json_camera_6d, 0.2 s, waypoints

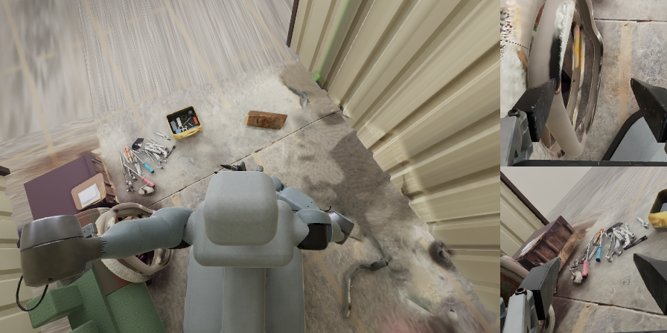R -163 14 1268, -92 -28 27, 38 -52 76, 67. L -571 284 1009, -7 -2 100, 87 -50 5, 65. Camera 1514, 0 -31 -95
{"right": {"position": [-0.163, 0.014, 1.268], "rotation": [0.075, -0.804, -0.590, 0.385, -0.522, 0.761], "gripper": 0.067}, "left": {"position": [-0.571, 0.284, 1.009], "rotation": [-0.495, -0.867, -0.052, 0.866, -0.497, 0.051], "gripper": 0.065}}

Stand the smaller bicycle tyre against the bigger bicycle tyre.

{"right": {"position": [-0.163, 0.014, 1.268], "rotation": [0.075, -0.804, -0.590, 0.385, -0.522, 0.761], "gripper": 0.067}, "left": {"position": [-0.566, 0.277, 1.009], "rotation": [-0.495, -0.868, -0.048, 0.866, -0.497, 0.052], "gripper": 0.067}}
